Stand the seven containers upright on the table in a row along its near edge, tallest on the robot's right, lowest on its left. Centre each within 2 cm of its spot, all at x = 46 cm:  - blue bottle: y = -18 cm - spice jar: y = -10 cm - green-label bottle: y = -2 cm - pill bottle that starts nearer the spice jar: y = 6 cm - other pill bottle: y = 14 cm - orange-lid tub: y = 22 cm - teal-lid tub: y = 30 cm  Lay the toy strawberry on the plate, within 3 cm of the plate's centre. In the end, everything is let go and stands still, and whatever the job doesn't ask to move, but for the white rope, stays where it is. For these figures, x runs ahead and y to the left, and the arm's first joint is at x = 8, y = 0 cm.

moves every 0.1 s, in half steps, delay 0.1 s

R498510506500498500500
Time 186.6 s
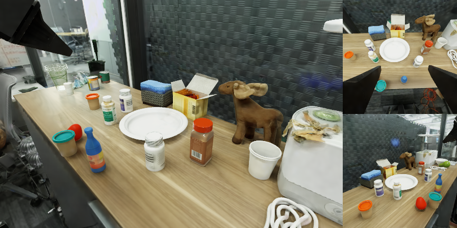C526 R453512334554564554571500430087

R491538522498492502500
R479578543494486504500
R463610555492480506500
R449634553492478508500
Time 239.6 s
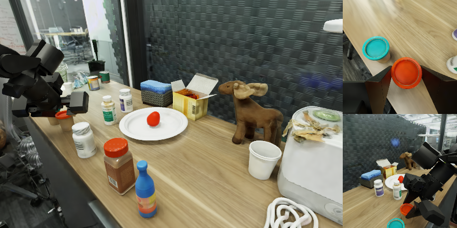C526 R417567381492575565599500513046

R500500500500500500492
R498502500500500500492
R500488500
R500478496
R500472494500510500490
R498474490500520502490
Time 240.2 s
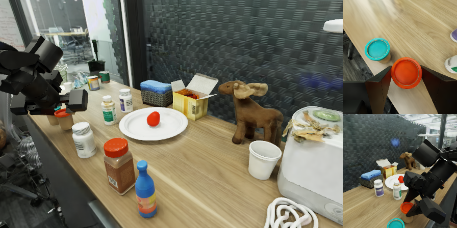C526 R416565381492575565599500512046

R498476486500526502490
R500476486502526502490
R500486490500516500490
R500496496
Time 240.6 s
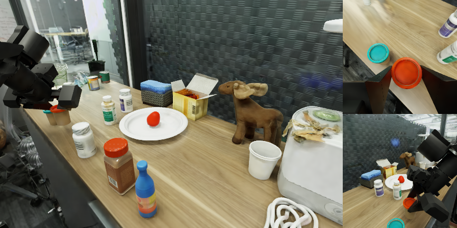C526 R416560379503575566600501494046

hold
hold
hold
R500508500500510500490
R500520496500530502490
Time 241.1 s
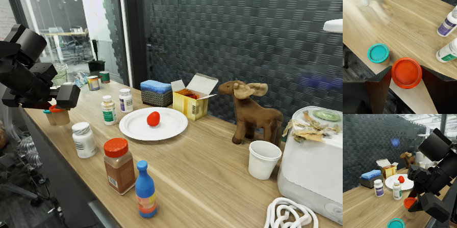C526 R416560378504575566600500494046

R502524494500538502490
R502514496500522502490
hold
hold
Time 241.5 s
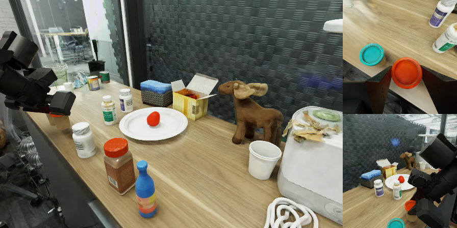C526 R416563378515575564597500477046

hold
hold
R498508500
R498514500
R500518500
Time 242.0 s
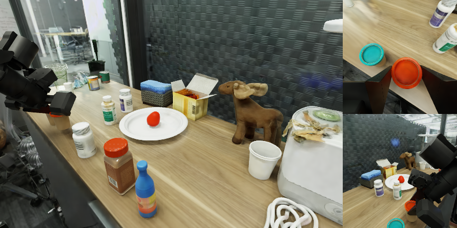C526 R416564378515575564597500477046

R500516500
R500512500
R500510500
R500504500500502500522
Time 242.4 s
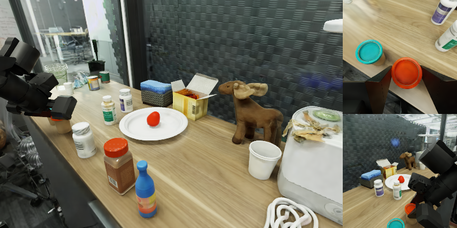C526 R416567378515575564597500477046

R500502500500502500522
R500500500500500500516
hold
hold
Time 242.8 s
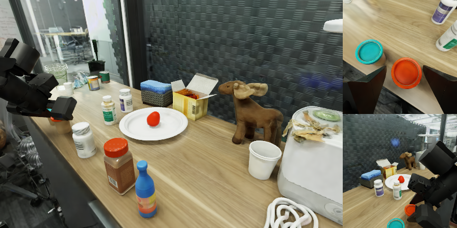C526 R416567378515575564597500477066

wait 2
R502486498
R504474498
R518450514500504500500
R533436529500506500500
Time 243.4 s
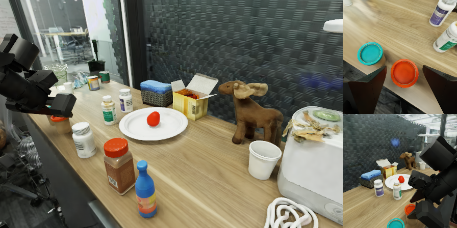C526 R417563378516575564597500476066

R539436541502508500483
R541448543500508500483
R525470527500504500494
R508490510500500500509
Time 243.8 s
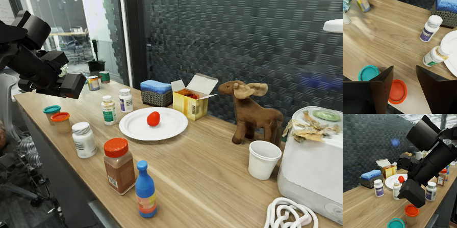C526 R424552386519575564596500472046

hold
hold
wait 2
R546496501500510500500
R634484501500528500500
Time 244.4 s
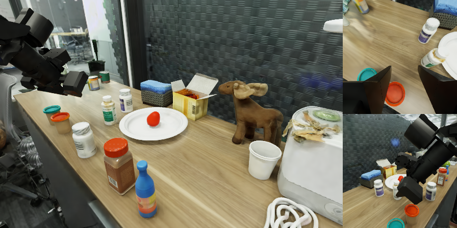C526 R426552386519575563596500471048

R662480494500534500500
R594488494500520500500
R518498500
R494502502
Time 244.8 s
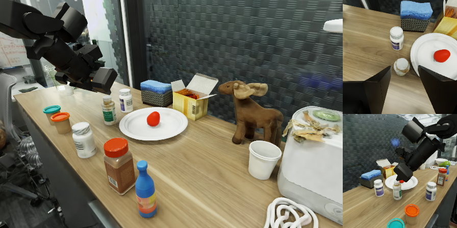C526 R448550386529575559590500456048

hold
hold
hold
hold
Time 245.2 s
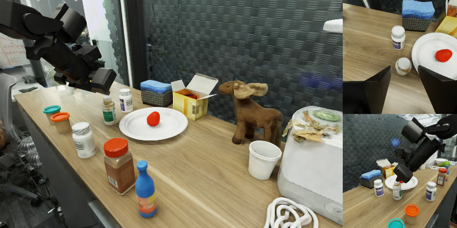C526 R447550386529575559590500456048

R504508508
R508518514
R508520516
R508520514
R506522516
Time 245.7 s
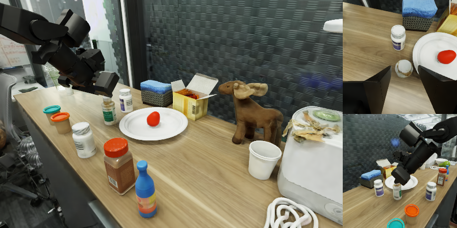C526 R448553388529575559590500456048

R506518512
R504512510502500500490
R504508508502500500490
R500508504500500500473
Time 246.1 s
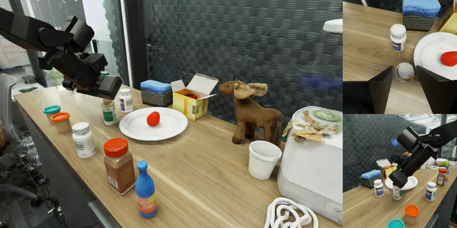C526 R449556390529575560590500456038

R500504500498500500481
R500500500500500500485
R502498500500500500492
R500500500500500500492
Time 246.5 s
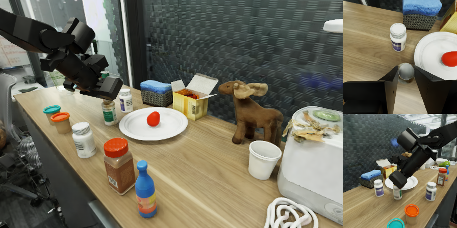C526 R449557391529575559590500456023

R500500500500500500492
R500492500
R500484500
R500466498
R502452494
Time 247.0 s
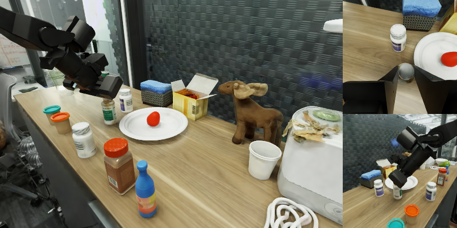C526 R449555390529575559590500456023

R504450488
R504454484
R502474490
R500490498
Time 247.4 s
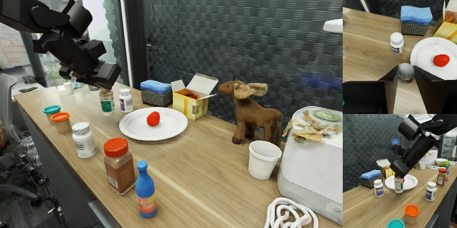C526 R450546388529575559590500456023

hold
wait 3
R504500492500504500490
R515500470500508500490
R531500439500512498490
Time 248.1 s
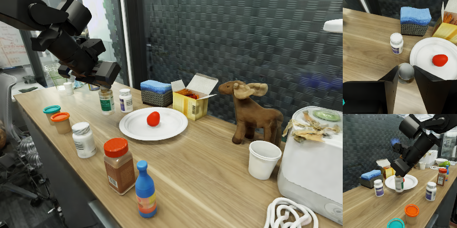C526 R450546386529575559589501455022

R540504411500518500490
R539508391500520500490
R537512375500524500490
R529520369500524500490
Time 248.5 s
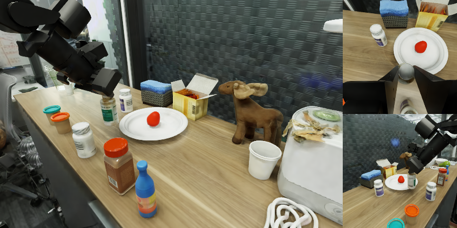C526 R457547369536575555583500444022

R519524372500524500490
R511526382500522500490
R504526400498520500490
R498522422500516500490
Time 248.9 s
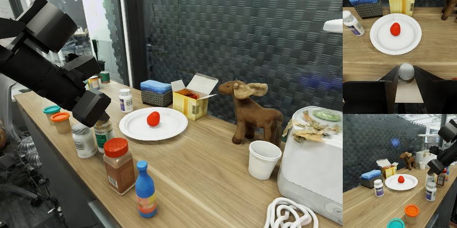C526 R461552342545575547572500430022

R499512454500510500490
R500504482
hold
hold
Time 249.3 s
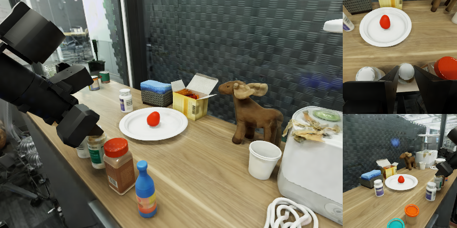C526 R460553336547575545569500428022

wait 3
R500508498
R500516500
R500518500
R500516500
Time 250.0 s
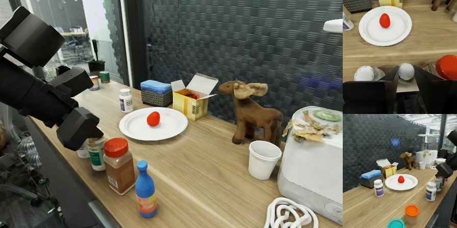C526 R460555336548575545569500427022

R502510500
R500508500
R500504500500500498522
R500502500500500498522
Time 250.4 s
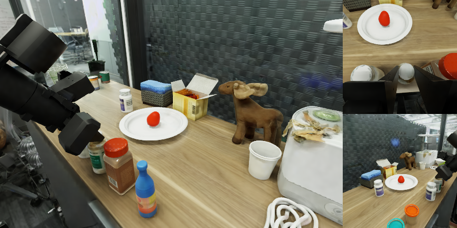C526 R460557336548575545569500427027

R500502500500500500516
hold
hold
hold
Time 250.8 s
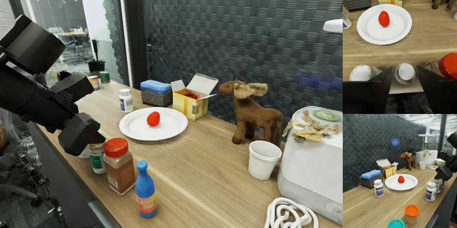C526 R460557336548575545569500427042

hold
R500490500
R500482500
R504464506
R506452512502498500500
R510450518502498498519
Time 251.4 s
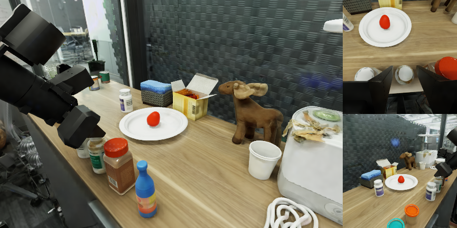C526 R461552337548575545569500427042

R513458524502496496519
R508478516502498498508
R504494506
hold
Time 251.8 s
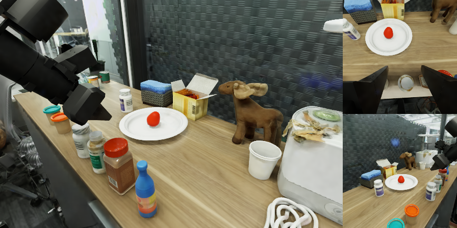C526 R463545340548573548570500429060

hold
hold
R502498510
R507494540502494498500
R512490580504486496500
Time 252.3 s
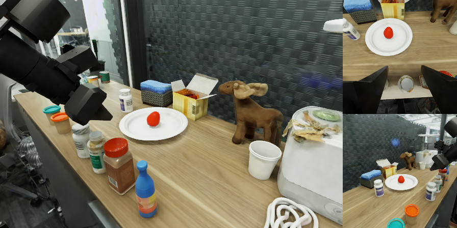C526 R464545343548573548571500429060

R513490618506480494500
R510492648508478494500
R500502668508476494500
R486512676508476494500
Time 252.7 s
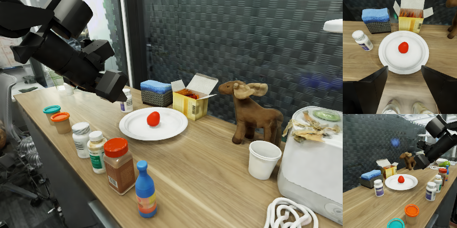C526 R466545366544570557579500439060

R472524673510476494500
R462530659510476494500
R457530635508480496500
R460528601506484498500
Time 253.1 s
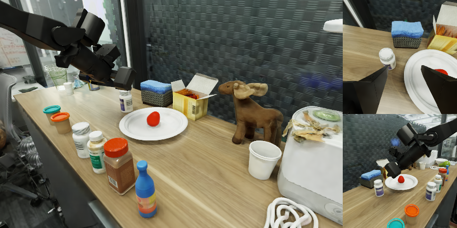C526 R460550399536564568588500453060

R473518561504490498500
R491508524
R500500506
hold
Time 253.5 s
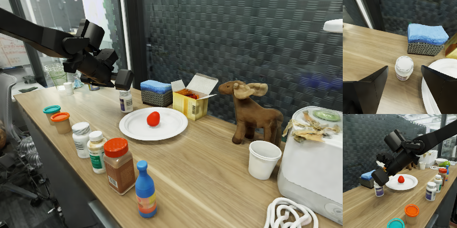C526 R455554410533562571591500458060

hold
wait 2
R502510508
R506518516
R508520516
